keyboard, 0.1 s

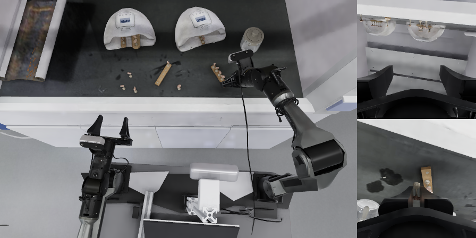R 211 780 417, -16 88 44, -95 -2 -31, 9. L -229 748 242, 14 5 99, -99 10 13, 86. Camera 852, 0 95 31, 100 0 0

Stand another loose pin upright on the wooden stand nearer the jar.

R> a4 f10 x6
